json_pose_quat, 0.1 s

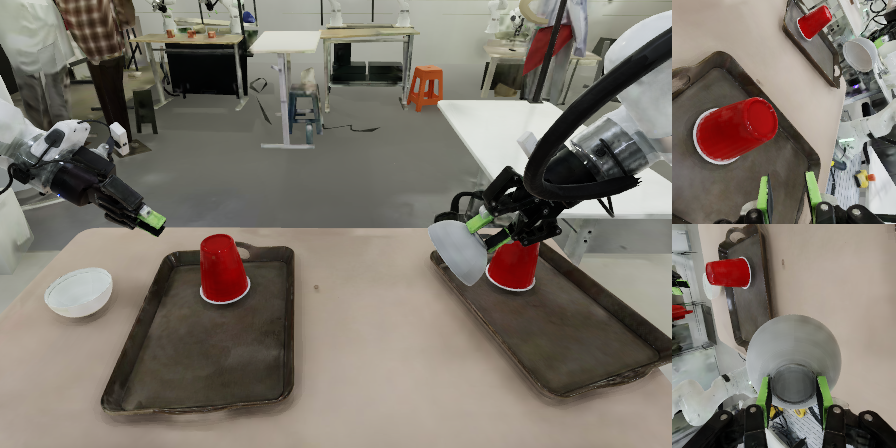R 427 -262 225, 0 72 -69, 0 -69 -72, 44. L 501 279 191, -12 -84 -53, -49 -42 77, 30. Camera -90 -35 576, 84 0 -54, 0 -100 1
{"right": {"position": [0.427, -0.262, 0.225], "rotation": [0.392, -0.920, 0.000, 0.001], "gripper": 0.044}, "left": {"position": [0.501, 0.279, 0.191], "rotation": [0.477, 0.839, -0.250, 0.071], "gripper": 0.030}}

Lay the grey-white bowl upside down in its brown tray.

{"right": {"position": [0.421, -0.317, 0.197], "rotation": [0.286, -0.958, 0.000, 0.001], "gripper": 0.028}, "left": {"position": [0.507, 0.338, 0.171], "rotation": [0.378, 0.889, -0.256, 0.042], "gripper": 0.029}}
